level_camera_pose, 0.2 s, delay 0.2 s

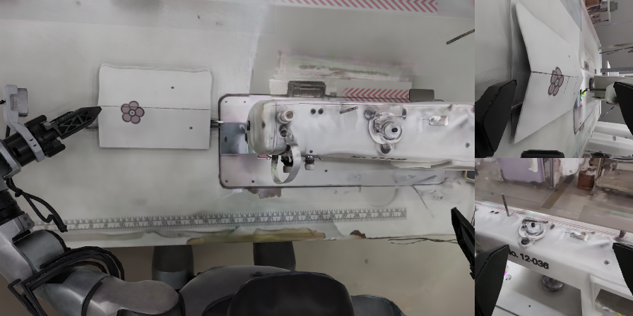R 388 444 -55, -36 28 89, 93 3 37, 82. L -144 687 77, 78 34 53, 43 -90 -5, 80. Camera 752, 15 99 0, 99 -15 0
R597611236464528589593503537082 L464672269578534553543410495080

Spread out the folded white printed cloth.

L464672269578534553542409497081
